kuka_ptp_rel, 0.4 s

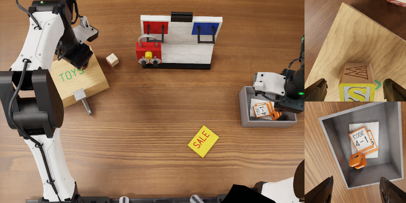R joints -16 93 73 -70 0 -90, 276 -327 143, 0 0 -100, 96 -28 0, 49. L joints 1 129 110 -71 -1 36, 438 260 91, 1 1 -100, -56 -83 -1, 57. Camera 12 24 910, 33 0 -94, -2 -100 -1

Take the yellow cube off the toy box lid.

R: GRIP(50.0)
L: PTP_REL {A1 0.01, A2 -0.83, A3 -0.31, A4 0.40, A5 0.03, A6 0.03}
L: GRIP(18.1)
